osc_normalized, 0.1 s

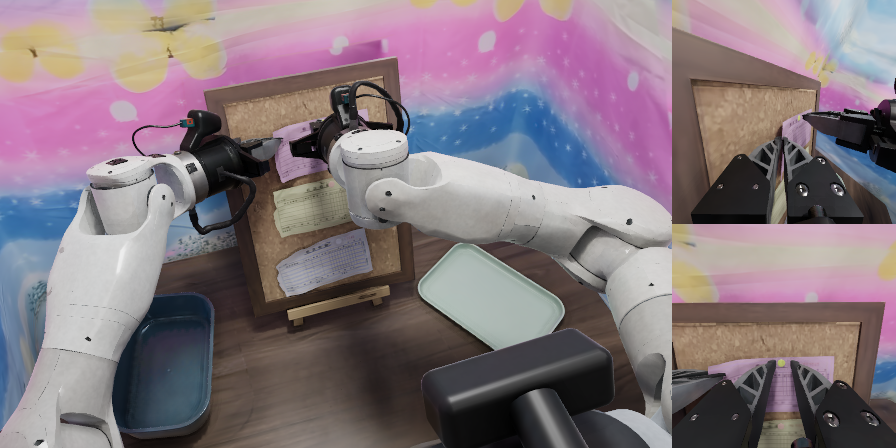R 593 -18 355, 92 -1 -40, -2 -100 0, 22. L 591 66 340, 48 -84 -25, -75 -54 37, 0. Camera -53 163 926, 61 -19 -77, -29 -96 0

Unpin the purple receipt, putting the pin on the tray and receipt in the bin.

[0.010, 0.002, -0.002, -0.002, -0.006, -0.011, 0.50, 0.000, 0.000, 0.000, 0.000, 0.000, 0.000, 1.00]
